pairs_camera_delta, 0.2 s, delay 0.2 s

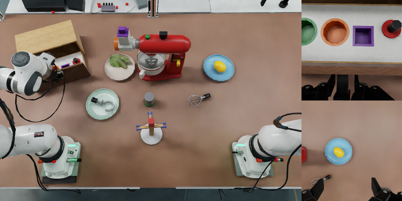R 515 -406 760, 7 39 92, 100 -2 -7, 89. L -554 -126 1069, -9 12 99, 94 -33 12, 40. Camera 1058, -1 -36 -93

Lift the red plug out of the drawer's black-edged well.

L: position x=-3 y=-6 z=-1 rotation rx=+0.2 ry=-0.1 rz=-0.1 grip=+4
